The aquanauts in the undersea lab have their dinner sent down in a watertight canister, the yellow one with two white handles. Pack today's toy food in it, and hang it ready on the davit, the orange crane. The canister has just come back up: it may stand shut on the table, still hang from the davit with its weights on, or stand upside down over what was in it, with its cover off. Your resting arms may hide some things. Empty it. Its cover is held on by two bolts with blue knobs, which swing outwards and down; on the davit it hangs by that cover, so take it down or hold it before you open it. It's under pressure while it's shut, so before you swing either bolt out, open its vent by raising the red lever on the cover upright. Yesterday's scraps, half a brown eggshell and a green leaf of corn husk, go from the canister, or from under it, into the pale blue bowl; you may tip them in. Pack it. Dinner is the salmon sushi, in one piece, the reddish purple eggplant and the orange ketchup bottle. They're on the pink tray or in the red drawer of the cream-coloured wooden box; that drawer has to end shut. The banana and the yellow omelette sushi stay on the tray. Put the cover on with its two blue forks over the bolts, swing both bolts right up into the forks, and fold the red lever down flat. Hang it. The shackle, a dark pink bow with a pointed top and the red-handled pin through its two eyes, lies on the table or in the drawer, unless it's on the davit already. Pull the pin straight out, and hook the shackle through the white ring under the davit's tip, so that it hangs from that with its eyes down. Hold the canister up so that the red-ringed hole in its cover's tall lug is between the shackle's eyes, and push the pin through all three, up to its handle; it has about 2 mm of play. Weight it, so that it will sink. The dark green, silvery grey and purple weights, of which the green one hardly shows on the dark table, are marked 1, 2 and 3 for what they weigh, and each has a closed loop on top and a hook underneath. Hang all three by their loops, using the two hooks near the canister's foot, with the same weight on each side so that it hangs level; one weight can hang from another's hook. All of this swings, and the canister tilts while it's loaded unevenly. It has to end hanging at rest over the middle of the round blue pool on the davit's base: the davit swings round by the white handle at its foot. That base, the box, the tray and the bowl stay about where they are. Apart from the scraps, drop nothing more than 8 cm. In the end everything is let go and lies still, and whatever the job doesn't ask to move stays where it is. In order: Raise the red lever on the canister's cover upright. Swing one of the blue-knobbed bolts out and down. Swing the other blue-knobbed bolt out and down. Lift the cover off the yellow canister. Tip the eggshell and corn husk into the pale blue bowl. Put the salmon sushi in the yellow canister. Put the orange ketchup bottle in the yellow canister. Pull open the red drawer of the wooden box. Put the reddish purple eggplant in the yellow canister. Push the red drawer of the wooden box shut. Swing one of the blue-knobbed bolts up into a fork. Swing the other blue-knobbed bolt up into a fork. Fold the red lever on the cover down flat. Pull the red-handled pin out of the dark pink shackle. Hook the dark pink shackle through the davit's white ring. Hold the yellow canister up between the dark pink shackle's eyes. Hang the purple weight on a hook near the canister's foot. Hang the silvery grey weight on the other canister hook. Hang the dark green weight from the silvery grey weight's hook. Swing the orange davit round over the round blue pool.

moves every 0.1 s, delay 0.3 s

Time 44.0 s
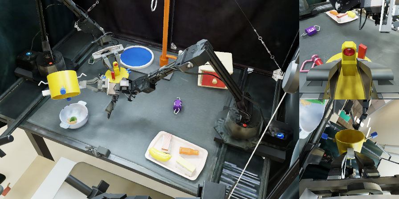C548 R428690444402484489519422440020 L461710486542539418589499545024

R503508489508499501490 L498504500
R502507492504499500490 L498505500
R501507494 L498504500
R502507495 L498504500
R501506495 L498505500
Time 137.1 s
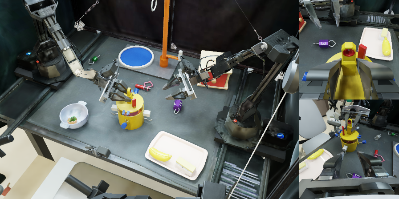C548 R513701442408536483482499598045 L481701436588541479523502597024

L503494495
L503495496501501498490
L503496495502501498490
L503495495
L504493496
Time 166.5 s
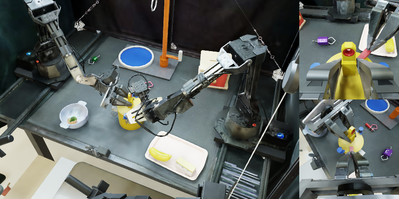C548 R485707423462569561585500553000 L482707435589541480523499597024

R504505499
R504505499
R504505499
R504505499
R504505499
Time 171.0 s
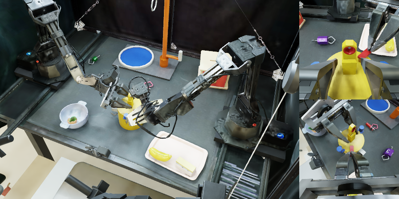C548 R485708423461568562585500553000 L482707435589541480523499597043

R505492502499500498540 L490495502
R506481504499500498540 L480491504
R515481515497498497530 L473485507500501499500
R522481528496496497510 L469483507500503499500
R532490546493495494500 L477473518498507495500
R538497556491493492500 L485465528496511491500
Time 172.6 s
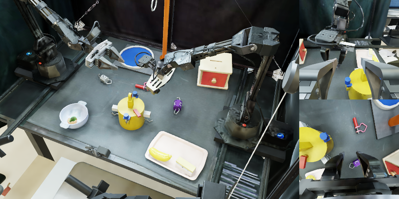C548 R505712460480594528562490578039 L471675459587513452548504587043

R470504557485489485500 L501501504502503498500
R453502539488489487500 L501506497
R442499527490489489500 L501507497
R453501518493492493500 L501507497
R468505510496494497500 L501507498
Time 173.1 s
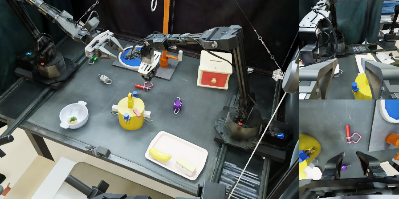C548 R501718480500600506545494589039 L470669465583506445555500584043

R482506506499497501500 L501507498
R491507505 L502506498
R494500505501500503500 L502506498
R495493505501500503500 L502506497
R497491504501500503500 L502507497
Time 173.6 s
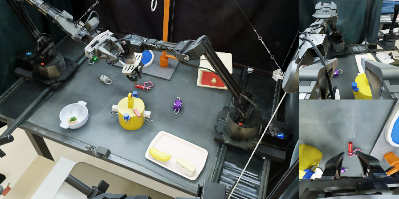C548 R485726486515599495534500594039 L470669465583506445555499583043

R496488505502500504500 L502507498
R495487505502499504500 L502506498
R496487505502500503500 L502506498
R497486504502500503500 L502507498
R496485504502500503500 L502507498
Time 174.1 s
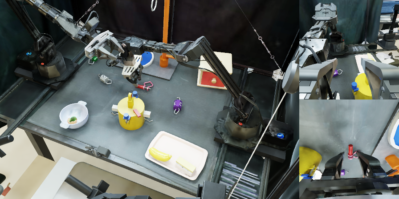C548 R485729486515599495534500594039 L470669465583506445555499583043

R496486504501499503500 L502506498
R496486504501499503500 L502507497
R495485505502500504500 L502507498
R495486505502500504500 L502506498
R496486505502500503500 L502507498
R496486505502500503500 L502507498
R496486505502500504500 L502507498
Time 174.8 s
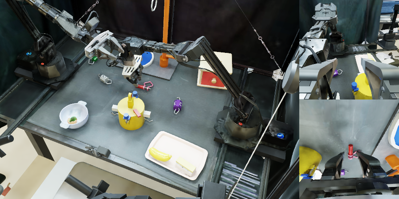C548 R485729486515599494534500594039 L470669465583506445555499583043

R497495504502500504500 L489513496502501507500
R498503503502501503500 L475519493505501510500
R498506503502501503500 L455527489509502515500
R498507503501501503500 L441533485511503519500
R499506503 L446532488511503518500
R499504503 L457529489508503517500
R498498503 L477520495504501511500
R498496504 L491514497503499507500
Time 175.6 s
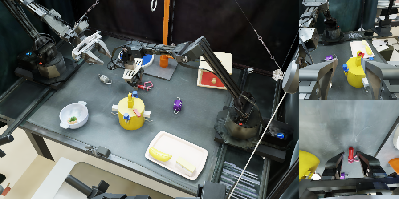C548 R485735486514599495535500594039 L454675462580524445557498582043

R498496504 L498509497501499504500
R498496504 L500508497501499503500
R497495504 L500507496
R497495504 L500507496
R498496504 L501507496
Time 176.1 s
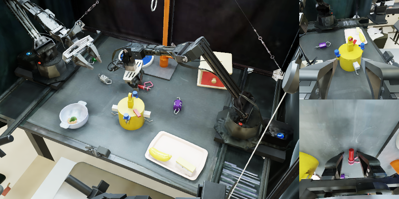C548 R486736485514599495535500594039 L446679461576534445559501581043

R498496504 L501507497
R497495504 L501504498
R498495504 L501502498
R498496504 L500502498
R498496504 L500502498
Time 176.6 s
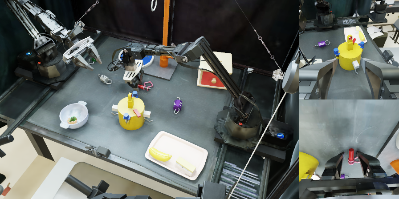C548 R486736485514599495535500594039 L446680461575536445559501581043

R498495504 L500502498
R498496504 L501502498
R498495504 L501502498
R498495504 L500502498
R498495504
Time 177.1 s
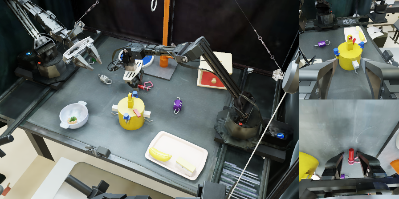C548 R486736485514599495535500594039 L446680461575536445559501581043

R498495504
R498495504
R498495504
R498495504
R498495504
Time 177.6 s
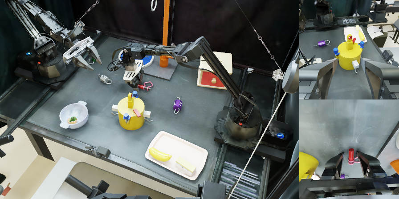C548 R486736485514599495535500594039 L446681461575536445559501581043

R498495504501500502460
R498495504501500502460
R499492505502501502474
R501492509502502502485
R501492510501502503485
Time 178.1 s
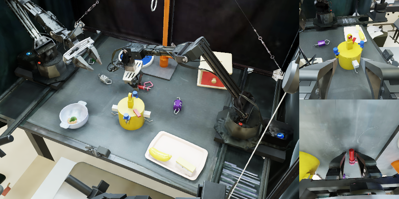C548 R485736484514599494534501594021 L446681461575536445559501581043

R501493509501501502485
R501493509501501502490
R501493510502501502490
R501493509502501502490
R501493509
R500492509501501502490
R501493509
R500493509
R500492509502501502490
R500493509502501502490
R501493509
R501493509
R501493509
R501493509
R501493509
R501493509
R501493509
R504484506501500501490 L500500500500500500490
R507475503501498500490 L500499500500500500490
R510466501501497500490 L500500500500500500494
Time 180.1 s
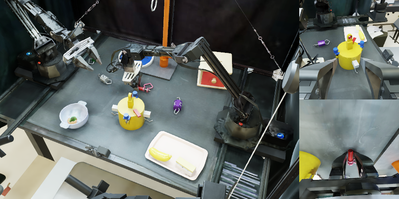C548 R484736483514599495533500594016 L446681461575536445559501581043

R509458499501495501490
R506453498501494501490
R506453497502494501490
R507453494503488500490
R507451491504481500490
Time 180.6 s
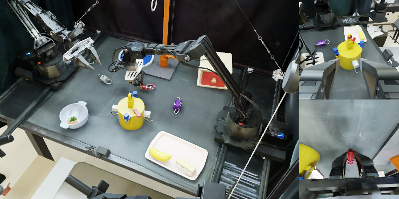C548 R488732482518598494531501595016 L446681461575536445559501581034

R507454490506474499490
R507457491508470498490
R507460491509467498490
R507460492509467498490
R507461492509467498490
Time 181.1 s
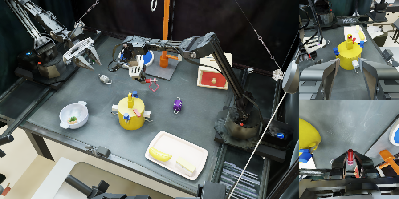C548 R493719477525597502504497600016 L446681461575536445559501581034

R507461492508467498490
R507462493508467499490 L510496508499498493500
R506464494508467500490 L519495516498497486500
R504465496508468502490 L536491533496495478500
R503466496507467503490 L548490545496494473500
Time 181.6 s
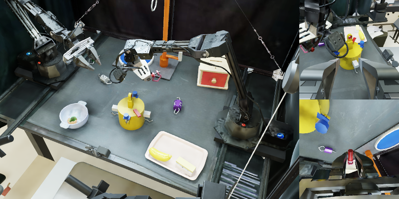C548 R497709472527594522458491590016 L446681461575536445559501581034

R501468497506468505490 L553489551491501476500
R499469498506468506490 L552487549485510482500
R498471500505469507490 L547486545481521488500
R497472499504469508490 L540485539481529490500
R497472499504469508490 L529488528485532492500
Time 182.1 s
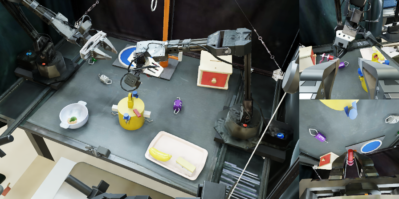C548 R499699469512591540419486556016 L463676473585507448553491584034

R498473500504470508490 L522491522489530494500
R498474501504471507490 L514499508494521495500
R499474502504471507490 L511508499498512497500
R499474502503471508490 L508512492499505498500
R499474502503471508490 L507512488
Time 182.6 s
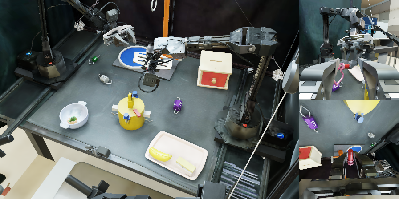C548 R498690466482589542403478504016 L482672489556480420582502557034

R499475501503472508490 L504505491
R499475500503472508490 L502499496
R499477500502476507490 L501495501
R499479502501480506490 L500493502
R499485502500489505490 L500493501
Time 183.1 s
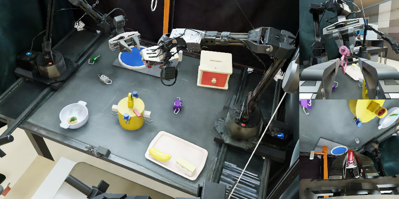C548 R497683465460586532412473461016 L485678487549478416587502549034

R499487504500497504490 L500493502
R499489504501500503490 L500493502
R499490503501500503490 L500493502
R499490503501500503490 L500493502
R499490504501500503490 L500494501
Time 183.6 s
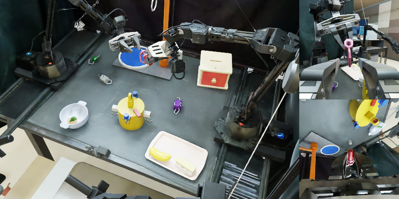C548 R497679464449584520427470438016 L485679486549478416587502549034

R500491504 L499494500
R500490505502501502490 L499496500
R500490505502501502490
R500490505502501502490
R499491504
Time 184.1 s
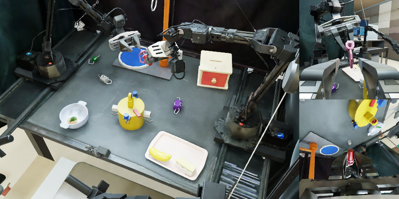C548 R497679464448583519428469438016 L485678487549477416587501550034

R500491504
R499491505
R499490504501501503490
R499490504501501503490
R499490504501501503490
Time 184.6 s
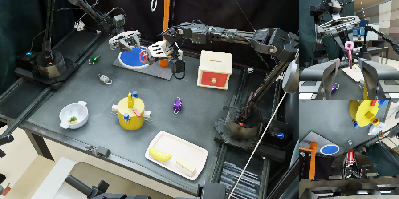C548 R497679464448583520428470438016 L485677487549477416586501550034

R499491504 L503502491501499502500
R499491503 L506504485501499503500
R499491504 L505504483501500503500
R500491504 L505502485
R500491504 L505500487500500502500
R499491504 L504500491
R499491503 L504499491
R500492504 L504498492
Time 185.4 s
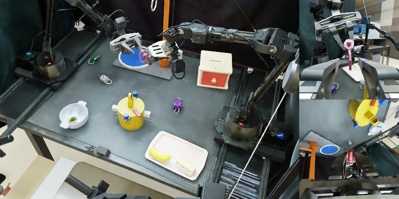C548 R497678464448583520428470438016 L487678482551480416586502552034

R500491504 L505497492
R500491504 L506496492
R499491503 L506495491
R499491503 L507495491
R500491504 L505497494
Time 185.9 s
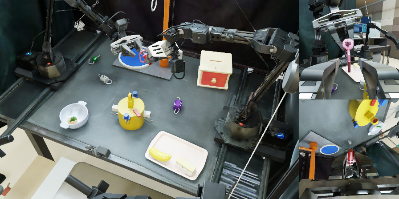C548 R497678464448583520428470438016 L488678479552480417585503552034

R500491504 L503497497
R500491504 L502498499
R499491503 L503498500
R499491503 L503498500
R500491504 L502498499
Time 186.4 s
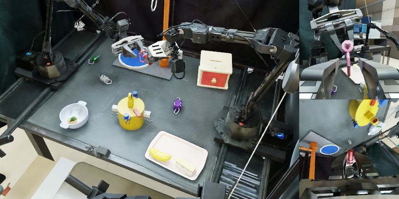C548 R497678464448583520428470438016 L490678476551480417585503552034

R500492504 L502498499
R500491504 L502498499
R499491503 L502498499
R499491503 L502498499
R500492504 L502498499
R500491504 L502498499
R500491504 L502498499
R500491504 L502498499
R499491503 L502498499500500500466
R499492503 L502497499500500499466
R500493503 L502497499499501499479
R499493503 L501498498
R499493503 L501498499
R499493503 L502499499
R500494503 L502499499
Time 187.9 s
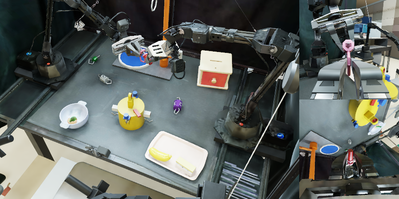C548 R497678464448583520428470438016 L490678476552480417585503552004

R499493503 L502499499
R499493503 L502499499
R500494503 L502499498
R500494503 L502499499
R499493503
R499494503
R500495503
R500495503
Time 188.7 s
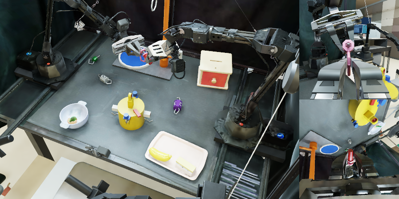C548 R497678464447583520428469438016 L490677476551480417585502552003

R499495503
R499495504
R499495504
R499495504
R502497500
R504500496
R506501493
R507503490
R507504490
R507504490
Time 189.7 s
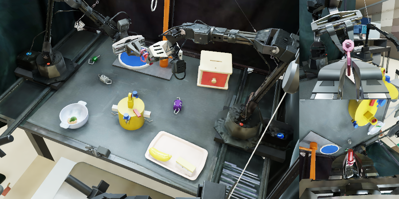C548 R498678463447582520428469438016 L490677476551479416586503552003

R505502493
R504501494
R504501494
R504501494
R502500497
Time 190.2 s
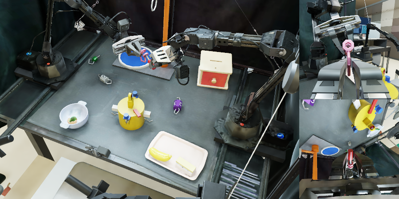C548 R501680459447582520428469438016 L490677476551479416586503551003

R501501496
R502501495
R503501494
R502500495
R501499497
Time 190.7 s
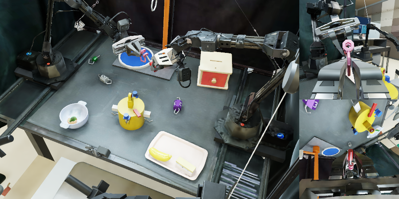C548 R502682457447582521428469438016 L490677476551479416586503551003

hold
hold
hold
hold
hold
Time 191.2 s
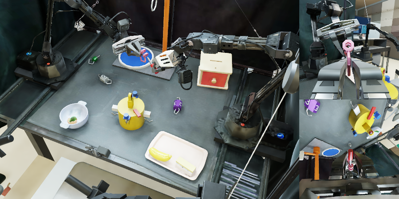C548 R503682455447582521428469438016 L490677476551479416586503551003

hold
R505501493502500498490 L494502510502499499498
R511503485504499497490 L488503520503498497498
R515495486512497490490 L489493522512492486498
R516485494519496483490 L493483518520487476498
R517475500526494477490 L496474510529484468498
R517465504530494476490 L497471508533483465498
R515463505532494475490 L498470509535482464498
R513462507532495474490 L498470509535482464498
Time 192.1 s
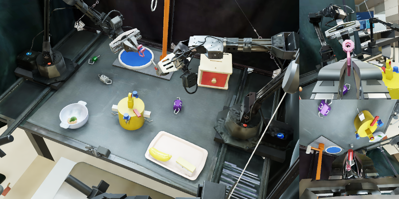C548 R509680451457585532427489433016 L487674482555483418578476558003

R507464509531495476490 L499471509536482465498
R502466510529495477490 L499470510537483465497
R497468512527496479490 L499470509537483466498
R493469512525496480490 L499471509538483467498
R488470513524496480490 L499470509538483469498
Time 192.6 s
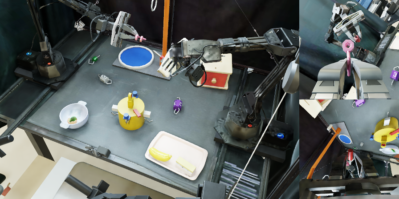C548 R514666452483574566440545434016 L487661486568489428527412540003

R485470514524496481490 L500470509539483470498
R483470515524497481490 L500471510540483471498
R482469515524497481490 L501469510540483471498
R481469515524496481490 L501465511541482472498
R481468515524496481490 L502463511541482473498
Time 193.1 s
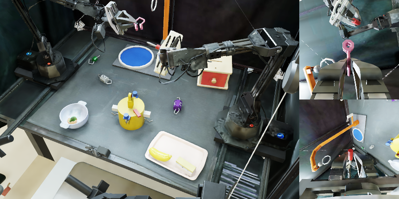C548 R511654457496549587463580453016 L486647490580490440471407478003

R483472513521497484490 L502462511542482474498
R486475512518498487490 L502462511542482475498
R493483509511500492490 L505466508535484479498
R498488507506501496490 L508472505528487483498
R500493505503501498490 L514481499515493490498
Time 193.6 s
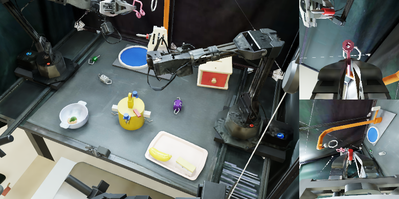C548 R502644462498519598490598481016 L485633494589487456454462420003

R501494504 L519486496506497495498
R501494504 L516493497
R501494504 L510497498
R501494504 L506498500
R501494504 L505499501
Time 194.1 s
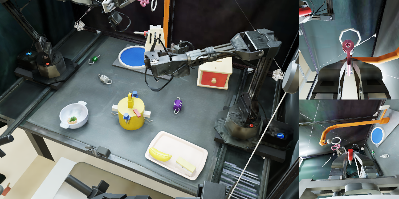C548 R501642463498514599494599486016 L488624495591481463462499407003

R501494504 L504499500
R502496503 L504498500
R502498502 L504498500
L504499500
L504498500
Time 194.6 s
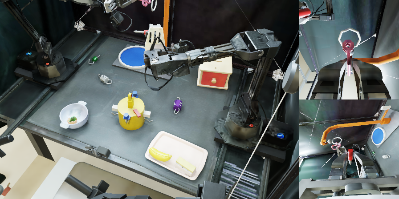C548 R501641463499513599495599487016 L490623495591481463462499407003

L504498500
L504499500
L504499500
L504499500
L503499500
L503499500
L502499499
L502499499
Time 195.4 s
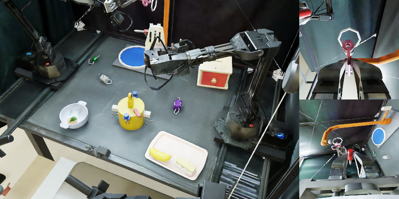C548 R501640464499512599495599488016 L490623495591481463463499407003

L502499499
L502499500
L502500500
L502499500
L502500500
L502499500
L502499500
L502499500
L503502500500499500498
L505504499501498499498
L507506498500497500498
L507508497499497500498
L507510498
L506511498499498501498
L506512499
L506512498
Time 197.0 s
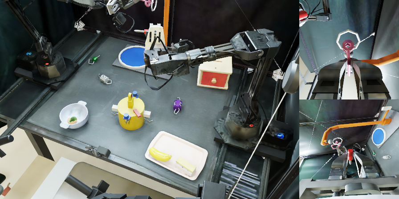C548 R501640464499512599495599488016 L492624494592480466466501406003

L506514497
L506513497
L506513497
L506513496
L505512496
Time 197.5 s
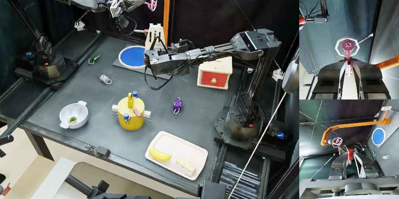C548 R501640464499512599495599488016 L495626494593479468468500405003

L505511496
L506511497
L506511496
L505510497
L505509496
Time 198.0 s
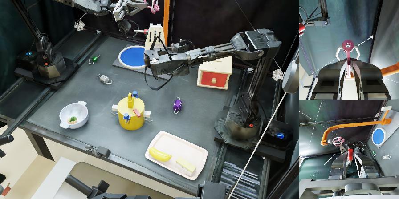C548 R501640464499512599495599488016 L498630492593480468468500405003

L505507496
L505508496
L503504497
L503503498
L504504498
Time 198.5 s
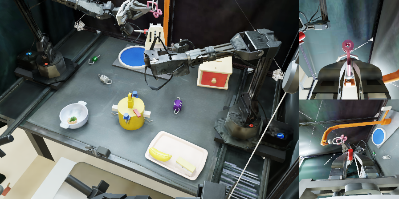C548 R501640464499512599495599488016 L501633491593480468468499405003

L504503498
L502500498
L500497498
L499497499
L499497499
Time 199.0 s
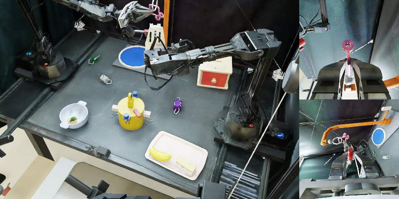C548 R501640464499512599495599488016 L503636491593481468468499405003

L499497499
L499497499
L499497499
L499497499
L499497499
L499497499
L500498499
L499497499
L500498499
L500498499
L500498499502500503498
L500499500504499506498
L500498501505499509498
L499497500504499509498
L499496501505499509498
L499497501505499509498
L498497501505500509498
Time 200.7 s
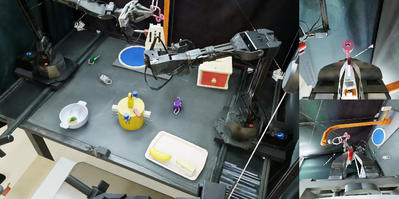C548 R501640464499512599495599488016 L503637490594488468468500405003

L497498501506500509498
L498498502507500509498
L498498503508499509498
L498497504508499508497
L498497504508499508497
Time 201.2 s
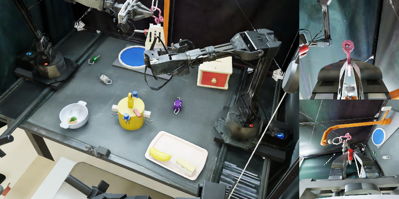C548 R501640464499512599495599488016 L503638489594505467467499405003

L498496504508499508497
L498496504509500508497
L498496504509500508497
L498497503508500508497
L499498503507499509497
